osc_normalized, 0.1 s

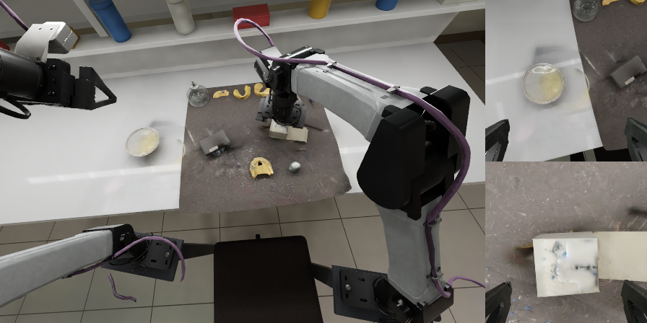R 428 -37 69, 24 -3 -97, -14 -99 0, 85. L 273 355 304, 48 -1 -88, -1 -100 1, 90. Camera 55 -5 557, 41 12 -91, 15 -99 -7

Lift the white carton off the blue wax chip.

[0.005, 0.000, -0.009, 0.000, 0.000, 0.000, -0.87, 0.000, 0.000, 0.000, 0.000, 0.000, 0.000, -1.00]
